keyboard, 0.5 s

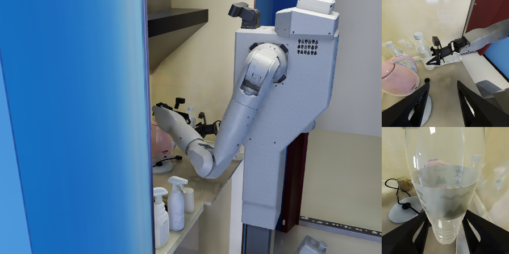R -4 828 2189, -94 21 27, 28 -1 96, 59. L -34 692 1978, 52 49 70, 80 0 -60, 58. Camera 984, 0 34 94, 100 0 0

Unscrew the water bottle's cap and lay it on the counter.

R> d1 f24 s60 q20 x40
